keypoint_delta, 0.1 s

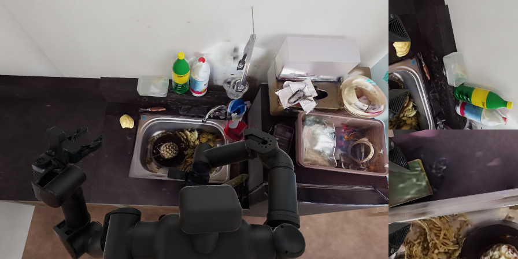R 14 1284 214, -4 100 5, 21 -5 98, 75. L -389 948 358, 36 56 74, 91 -4 -41, 71. Camera 1329, 1 93 37, 100 -1 0

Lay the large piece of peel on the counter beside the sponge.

R510474520490504510527496508 L500500500496500502504500498
